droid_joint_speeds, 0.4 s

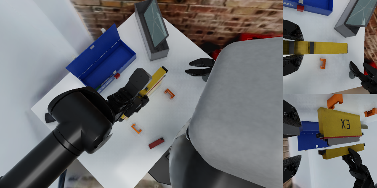R joints 61 -58 1 -110 64 -13 -50, 214 -227 128, 74 67 -2, 9 -7 99, 67. L joints 87 131 81 -137 84 54 2, 274 3 183, 1 -51 -86, -100 -2 0, 30. Camera 183 100 854, 13 -14 -98, -72 -69 0

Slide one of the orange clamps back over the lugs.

[-0.10, 0.03, 0.05, 0.00, 0.27, 0.12, -0.03, 0.26, 0.00, 0.00, 0.00, 0.00, 0.00, 0.00, 0.00, 1.00]
